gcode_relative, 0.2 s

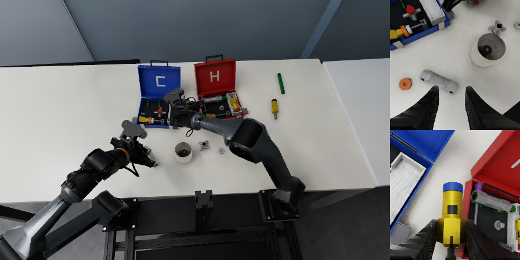R 388 16 84, 60 -20 -78, 27 -86 42, 33. L 174 183 175, 44 -35 -83, -57 -82 4, 30. Camera -153 26 922, 47 -3 -88, -5 -100 0

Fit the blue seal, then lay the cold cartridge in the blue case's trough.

T1 G91 G1 X13.6 Y41.8 Z-14.8 A13.0 B-0.2 C-10.3 S18.3
T2 G91 G1 X0.3 Y-0.2 Z0.2 A0.0 B-0.1 C-0.1 S30.1
